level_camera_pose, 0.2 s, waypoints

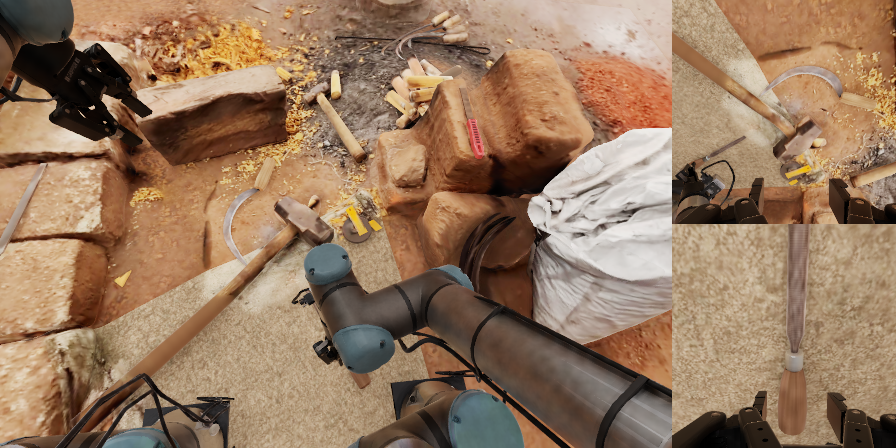R 86 762 70, 22 91 -35, 84 0 54, 54. L -282 396 365, 46 89 1, -2 0 100, 56. Camera 844, 6 89 46, 100 -7 0
R522690268522591465584500554054 L430599341546589501498500600056

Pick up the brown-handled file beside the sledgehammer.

R522693266522591465584500554054 L430599341547589501498500600057
